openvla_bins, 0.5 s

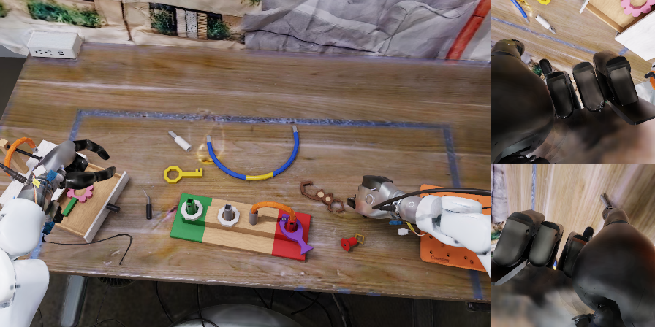R 305 96 1169, 23 7 97, 88 40 -24, 26, tips 0 -143 243, -1 -179 243, 9 -146 145, 33 -145 138, 48 -147 128. L -293 0 1032, 62 11 77, -52 -68 52, 29, tips -37 150 232, -36 187 231, -13 155 133, 7 158 128, 24 168 121. Camera 1105, 0 -52 -86

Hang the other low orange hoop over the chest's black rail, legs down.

128 128 128 128 128 128 79 128 128 128 128 128 128 128 128 128 128 128 128 128 128 128 178 138 127 135 153 148 86 128 128 128 128 128 128 128 128 128 128 128 128 128 128 128
